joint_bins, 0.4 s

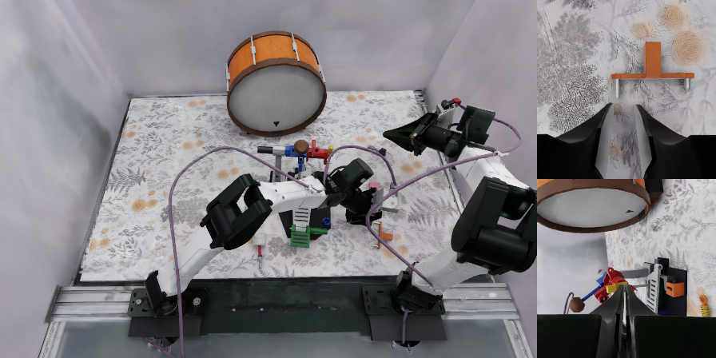R joints -22 93 59 -4 -58 46, 402 -297 201, 71 63 -32, -10 -36 -93, 0. L joints -62 139 107 -13 33 29, 218 -255 33, -20 -78 -60, -97 26 -1, 23. Camera -126 23 853, 51 2 -86, 0 -100 -2

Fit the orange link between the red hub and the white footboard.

128 128 128 128 128 128 0 126 134 133 132 128 127 69
